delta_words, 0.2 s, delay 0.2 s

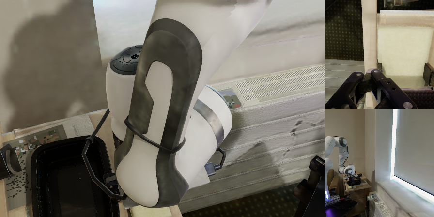R -33 676 413, 1 100 0, -94 1 -33, 59. Camera 647, 0 72 69, 100 0 0

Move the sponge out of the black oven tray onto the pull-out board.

R right 1 up 2 near 1 ccw 1 open 14
